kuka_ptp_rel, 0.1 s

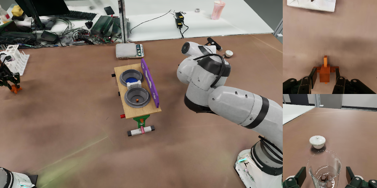R joints 62 81 -64 -102 12 147 92, 686 -617 39, 25 -83 -49, -96 -29 2, 80. L joints 10 29 5 -116 -1 145 5, 579 691 34, -1 0 -100, 19 -98 0, 40. Camera -202 3 857, 62 -6 -79, -10 -99 0

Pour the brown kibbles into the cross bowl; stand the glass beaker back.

R: PTP_REL {A1 0.07, A2 -0.08, A3 0.01, A4 -0.19, A5 0.02, A6 0.24, A7 0.06}
R: GRIP(39.8)
L: GRIP(0.0)
